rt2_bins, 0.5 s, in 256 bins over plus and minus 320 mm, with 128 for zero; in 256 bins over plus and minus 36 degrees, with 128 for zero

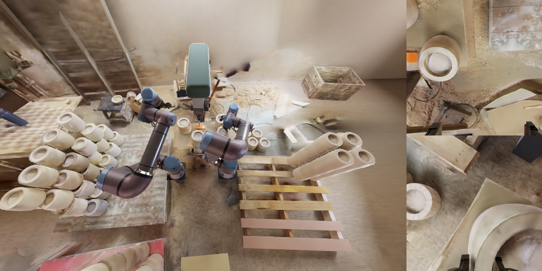R 371 -261 449, -1 0 -100, -50 87 0, 29. L 382 298 750, 48 2 -88, -1 100 2, 88. Camera -340 -8 1534, 51 -1 -86, -1 -100 0

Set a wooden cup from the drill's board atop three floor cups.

0 128 128 129 128 128 128 255 128 128 128 128 128 128 0
